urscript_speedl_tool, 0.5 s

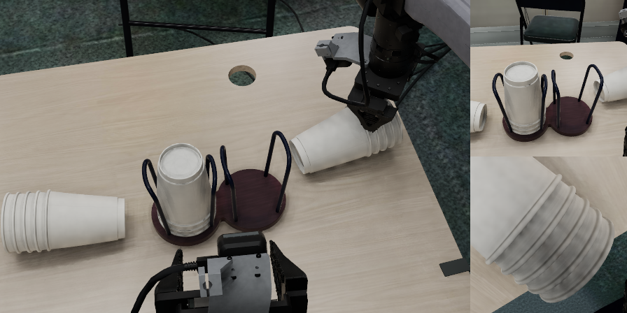R 221 706 573, 7 100 2, 46 -5 89, 94. L -8 563 253, -10 28 96, 100 1 10, 94. Camera 819, 0 83 56, 100 0 0

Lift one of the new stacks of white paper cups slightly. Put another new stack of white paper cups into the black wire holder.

speedl(in_tool([-0.005, 0.007, -0.005, -0.05, -0.20, -1.31]), a=5) # right
rq_move(0) # right
speedl(in_tool([-0.002, 0.003, -0.002, 0.00, -0.01, 0.01]), a=5) # left
rq_move(0) # left
